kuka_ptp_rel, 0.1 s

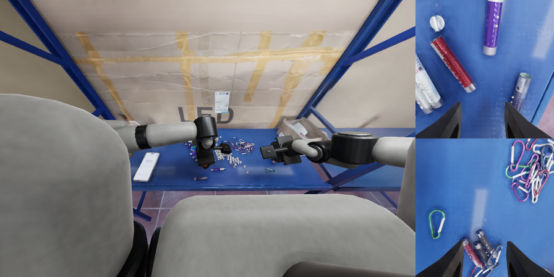R joints -51 102 -79 -149 -12 27 -28, 354 -220 121, 41 14 -90, 89 14 43, 33. L joints -49 42 -71 -133 15 89 -36, 345 70 63, -2 0 -100, -98 -18 2, 33. Torso joints 686. Base. Camera 67 59 532, 68 -1 -73, -1 -100 0

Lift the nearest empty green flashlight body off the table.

R: PTP_REL {A1 0.01, A2 -1.67, A3 -1.34, A4 0.00, A5 -1.07, A6 0.75, A7 1.44}
R: GRIP(33.7)
L: PTP_REL {A1 -1.28, A2 -0.42, A3 0.44, A4 2.63, A5 3.50, A6 -1.06, A7 1.78}
L: GRIP(34.3)
